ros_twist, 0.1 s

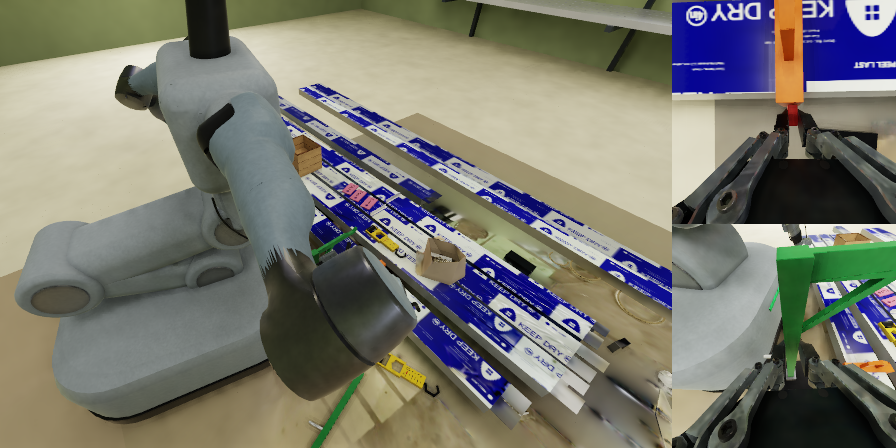R 112 -192 266, -18 76 -62, 97 24 1, 18. L 80 577 49, 40 9 -91, 23 -97 1, 12. Camera -43 -671 973, 29 64 -71, 91 -41 0

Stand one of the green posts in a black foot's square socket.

right_twist: {linear: {x: 0.001, y: 0.000, z: -0.009}, angular: {x: 0.00, y: 0.00, z: 0.00}}
right_gripper: {position: 0.000}
left_twist: {linear: {x: 0.000, y: 0.000, z: 0.000}, angular: {x: 0.00, y: 0.00, z: 0.00}}
left_gripper: {position: 0.000}
